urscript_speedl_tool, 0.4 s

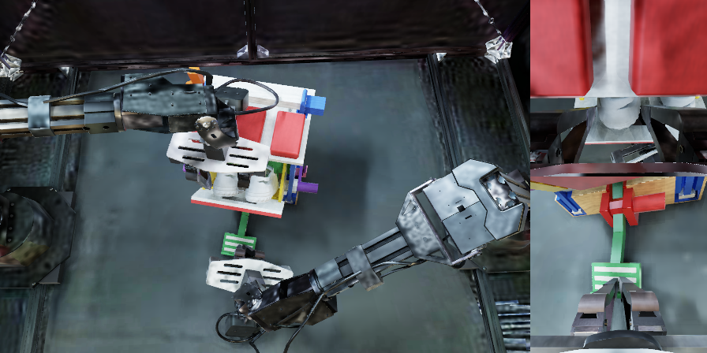R -55 814 184, -24 77 59, 94 34 -7, 0. L -77 665 265, 3 100 -6, 98 -4 -18, 44. Camera 837, -1 92 39, 100 1 0

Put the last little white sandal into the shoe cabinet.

speedl(in_tool([-0.001, 0.001, 0.000, 0.00, 0.00, 0.00]), a=5) # right
rq_move(255) # right
speedl(in_tool([0.000, 0.004, 0.000, 0.01, 0.00, 0.00]), a=5) # left
rq_move(255) # left
